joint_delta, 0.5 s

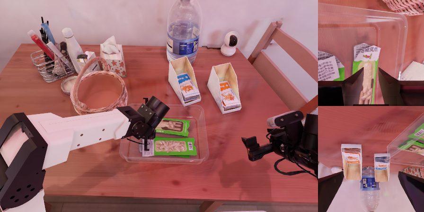R joints -14 47 37 -38 -24 -22, 253 -295 168, 67 22 -71, -30 95 1, 88. L joints -46 110 75 -25 -25 -125, 370 26 68, 59 -4 -81, 81 -5 59, 24. Camera -20 0 696, 59 -2 -80, -3 -100 0

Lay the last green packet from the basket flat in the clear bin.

R500500500500500500499 L462396554320476459540
